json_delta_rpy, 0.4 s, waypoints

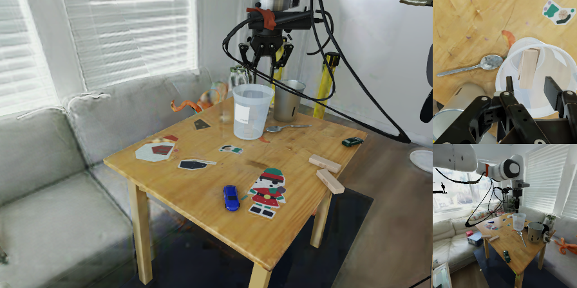R 631 -75 181, 1 -3 -100, 81 59 -1, 42. Camera 323 605 420, 48 -71 -52, -83 -56 0

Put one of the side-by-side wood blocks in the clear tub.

{"arm": {"position": {"x": -90.3, "y": 19.3, "z": -23.2}, "rotation": {"roll": 11.9, "pitch": 8.1, "yaw": 20.9}}}
